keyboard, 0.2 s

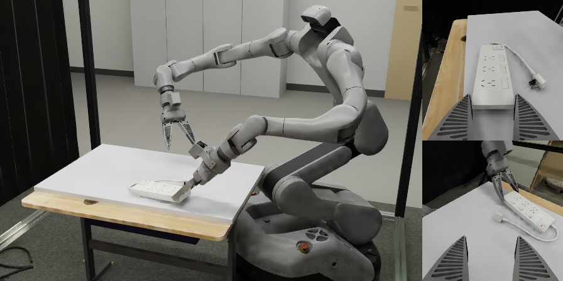R -122 707 1880, 26 72 -65, -92 0 -38, 101. L -102 788 1609, -60 74 32, 48 1 88, 90. Camera 826, 0 34 94, 100 0 0

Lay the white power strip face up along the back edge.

R> d9 r1 w8 L> a11 f1 s2 q6 x39
